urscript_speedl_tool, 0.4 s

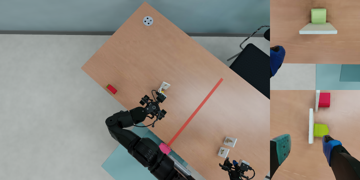R 559 1120 -226, 24 78 58, 91 4 -42, 36. L 114 1130 86, 12 99 13, 76 0 -65, 89. Camera 1277, 0 99 17, 100 0 0

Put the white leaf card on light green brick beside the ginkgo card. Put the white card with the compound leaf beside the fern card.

halt
